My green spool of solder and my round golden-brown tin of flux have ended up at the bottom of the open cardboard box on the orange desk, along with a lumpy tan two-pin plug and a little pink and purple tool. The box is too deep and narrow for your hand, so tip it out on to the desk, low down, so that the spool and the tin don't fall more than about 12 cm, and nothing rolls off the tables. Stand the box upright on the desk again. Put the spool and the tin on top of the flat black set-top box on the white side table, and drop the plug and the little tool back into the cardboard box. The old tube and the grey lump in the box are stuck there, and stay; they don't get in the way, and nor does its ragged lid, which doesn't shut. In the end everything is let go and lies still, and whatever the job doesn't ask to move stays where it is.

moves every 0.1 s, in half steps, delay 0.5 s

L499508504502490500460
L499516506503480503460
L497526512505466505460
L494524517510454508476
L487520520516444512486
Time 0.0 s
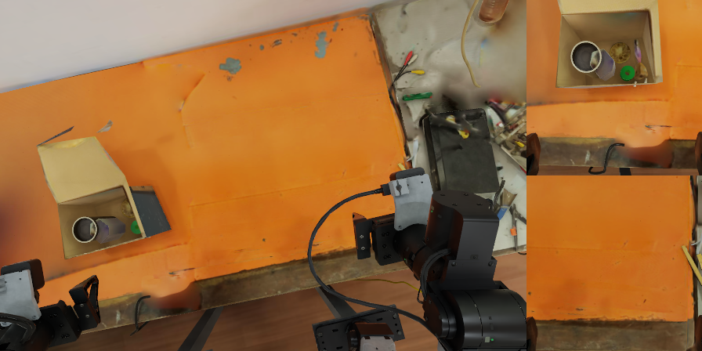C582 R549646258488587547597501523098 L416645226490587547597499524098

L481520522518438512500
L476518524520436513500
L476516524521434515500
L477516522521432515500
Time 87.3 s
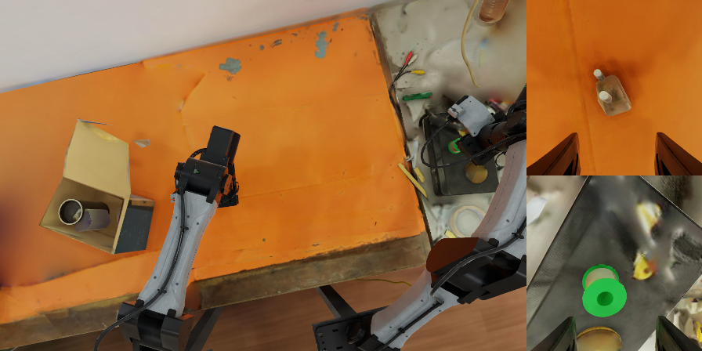C582 R616697301510598519574480564050 L474705274501600506486495599048

hold
hold
hold
hold
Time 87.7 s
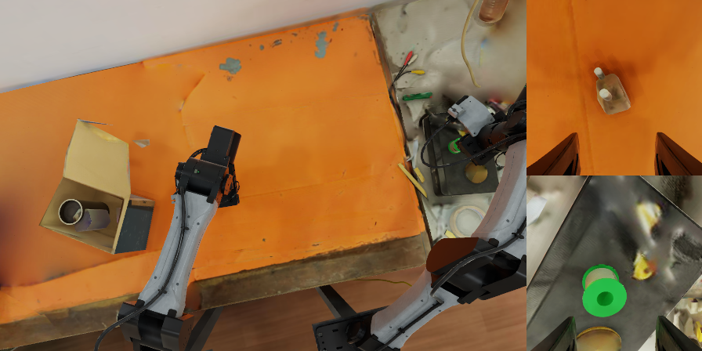C582 R616697301510598519574480564050 L474704275501600506484494599048

hold
hold
L494502499506496489500
L489506495511492476500
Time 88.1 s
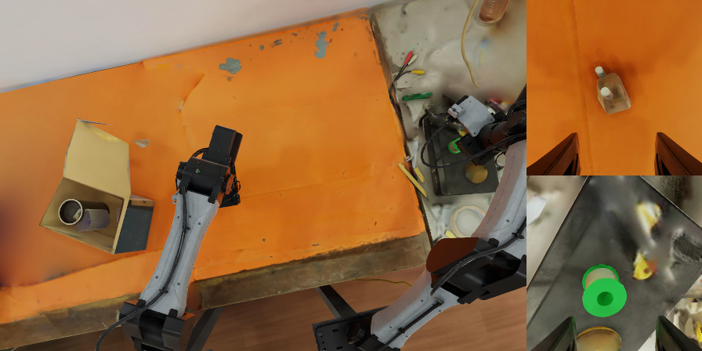C582 R616697301510598519574480564050 L474705274500600505483495598048

L487512493521490468500
L490492508536488459500
L503488533534490466500
L518498547526494477500
L527522547514498485500
L526548532504500491500
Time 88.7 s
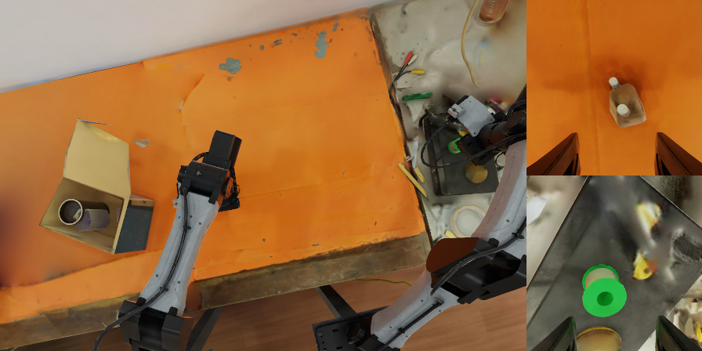C582 R616697301510598519574480564050 L473712269504600501481500598048

L522552519497500493500
L519538514495500495500
L515510514501500494500
L514500511503500495500
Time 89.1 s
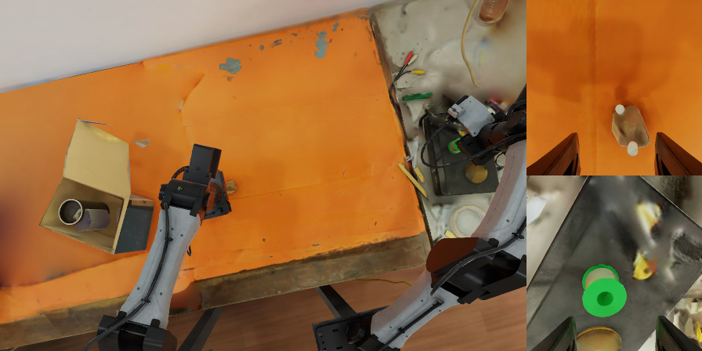C582 R616697301510598519574480564050 L471713272513598512475492597048

L510500502501500494500
L510500502501500494500
L509500504501500494500
L508500502501502494500
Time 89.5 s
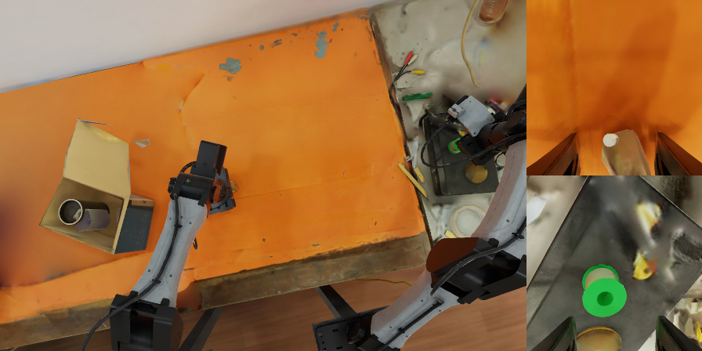C582 R616697301510598519574480564050 L473720274513599509475495597048

L507500504501502494495
L505500503501502496495
L502502500500500498494
L500502500500500500494
L500502500500500500494
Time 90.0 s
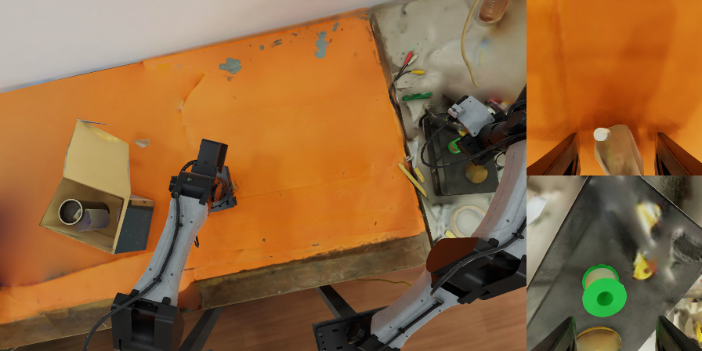C582 R616697301510598519574480564050 L473720274514599509475495597048

L498502500500500500494
L498502498500500500494
L498502498500500500494
L498502498500500500494
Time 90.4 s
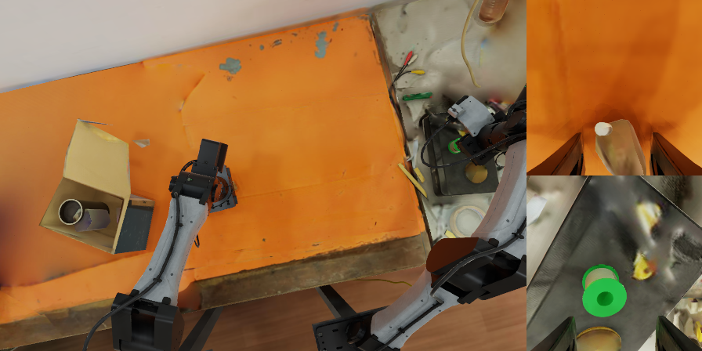C582 R616697301510598519574480564050 L474720274516598509475495597040

L497502495498500502494
L497502495498500502494
L497502495498500502495
L498500500500500500495
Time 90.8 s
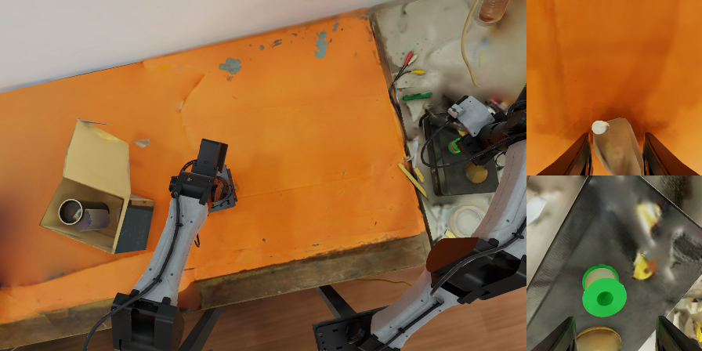C582 R616697301510598519574480564050 L474720274516598510475495597031

L498502500500500500507
hold
L497484495504500499500
L495466495506500499500
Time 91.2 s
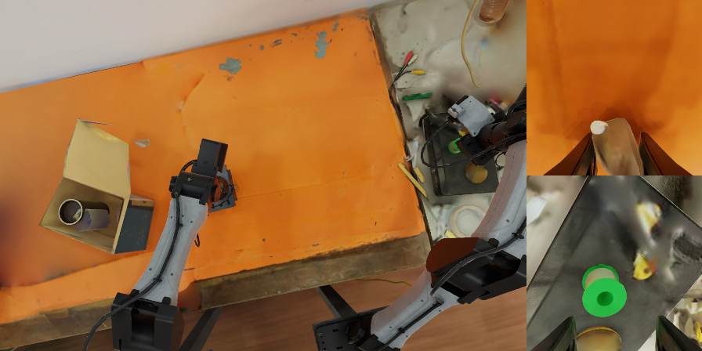C582 R616697301510598519574480564050 L474720274516598510475495597028

L490438492513500497500
L488410491519500496500
L487398495509500498500
L488396508500500502500
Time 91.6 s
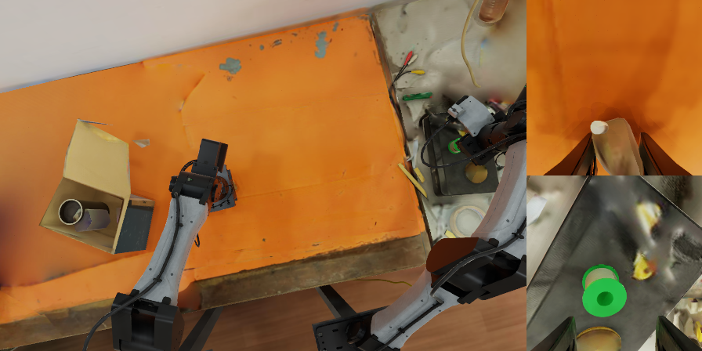C582 R616697301510598519574480564050 L474720274516598510475495597028

L491422512
L492456500494500501500
L489496483489500502500
L489504483489500502500
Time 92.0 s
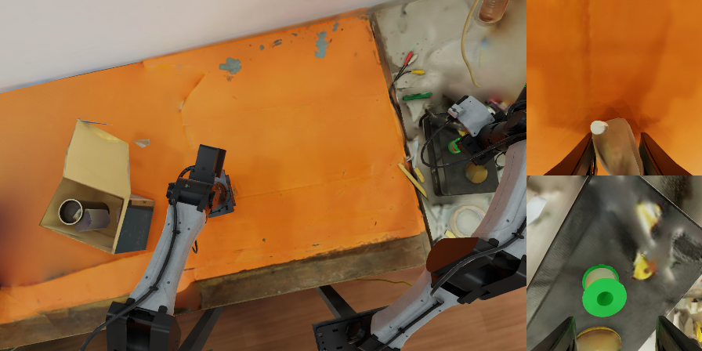C582 R616697301510598519574480564050 L473715271516598511475493597028

L491498494
L494494501
L495492503
L499492506
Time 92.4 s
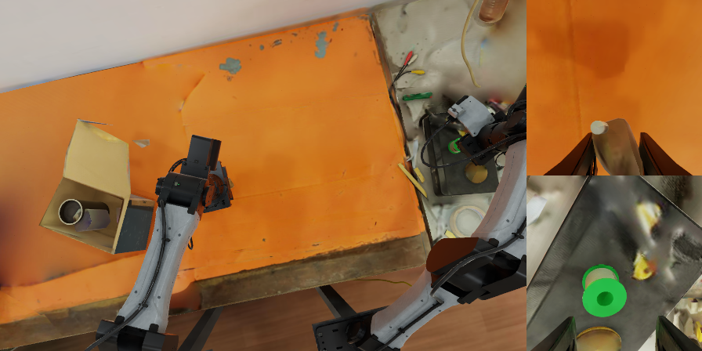C582 R616697301510598519574480564050 L473706273516598511475493597028

L501494506
L501496504
hold
hold
